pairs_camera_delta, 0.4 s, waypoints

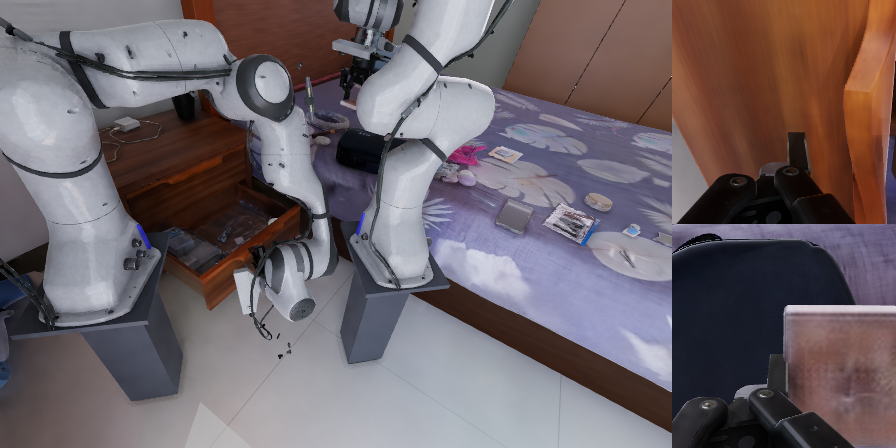R 60 -401 1047, -20 83 52, -77 -47 44, 68. L -263 106 1000, -55 -28 79, -7 -92 -38, 48. Camera 895, 12 -76 -64

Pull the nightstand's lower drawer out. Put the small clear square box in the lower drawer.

R: position x=-57 y=-2 z=-2 rotation rx=-0.8 ry=-0.3 rz=+1.1 grip=-39 | L: position x=+8 y=-14 z=-44 rotation rx=-0.3 ry=+5.3 rz=+4.7 grip=+1
